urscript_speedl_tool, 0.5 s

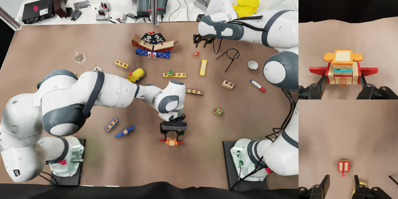R 318 842 663, 1 100 -1, 100 -1 -5, 48. L 94 883 55, -4 74 -68, -100 2 7, 63. Camera 946, -4 95 32, 100 4 0

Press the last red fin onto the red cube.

speedl(in_tool([0.000, 0.000, 0.000, 0.00, 0.00, 0.00]), a=5) # right
rq_move(113) # right
speedl(in_tool([0.011, 0.028, -0.016, -0.19, -1.03, 0.61]), a=5) # left
rq_move(190) # left
